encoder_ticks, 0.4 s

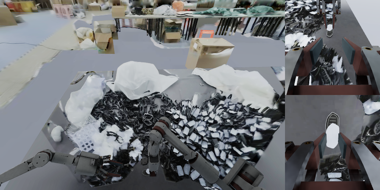R joints 134 -92 -139 -87 34 117 -35, 385 -50 37, 0 -1 -100, 100 3 0, 25. L joints -87 -49 135 -123 -71 44 55, 370 113 88, 2 -87 -49, -100 -2 1, 42. Torso joints 601. Base. Camera 113 0 785, 76 0 -65, 1 -100 1
3571,1000,471,1057,2434,3375,1649,25,1059,1486,3589,652,1238,2549,2679,42,601,0,0,2048

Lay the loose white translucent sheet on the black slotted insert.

3574,979,457,1087,2425,3356,1650,22,1059,1486,3589,652,1238,2549,2679,44,601,0,0,2048
